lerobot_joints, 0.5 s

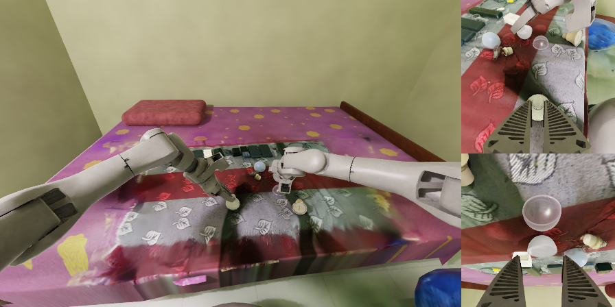R joints 16 -43 -88 -88 -72 10 55, 743 -212 56, 72 -13 -68, 18 98 0, 82. L joints 1 40 54 -96 -24 56 -45, 585 25 54, 22 -52 -82, -92 -39 0, 24. Base. Camera 44 24 615, 84 0 -54, 0 -100 0
{"right_j1.pos": 16.0, "right_j2.pos": -43.2, "right_j3.pos": -88.0, "right_j4.pos": -87.7, "right_j5.pos": -72.1, "right_j6.pos": 9.8, "right_j7.pos": 55.2, "right_grip.pos": 69, "left_j1.pos": 0.7, "left_j2.pos": 40.0, "left_j3.pos": 54.3, "left_j4.pos": -95.9, "left_j5.pos": -24.5, "left_j6.pos": 56.4, "left_j7.pos": -44.9, "left_grip.pos": 20, "forward.pos": 0.0, "left.pos": 0.0, "turn_left.pos": 0.0}

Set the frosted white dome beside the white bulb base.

{"right_j1.pos": 15.4, "right_j2.pos": -43.0, "right_j3.pos": -88.2, "right_j4.pos": -87.3, "right_j5.pos": -72.6, "right_j6.pos": 9.2, "right_j7.pos": 54.8, "right_grip.pos": 69, "left_j1.pos": 0.7, "left_j2.pos": 40.0, "left_j3.pos": 54.3, "left_j4.pos": -95.9, "left_j5.pos": -24.5, "left_j6.pos": 56.4, "left_j7.pos": -44.9, "left_grip.pos": 16, "forward.pos": -0.2, "left.pos": -0.2, "turn_left.pos": 0.0}
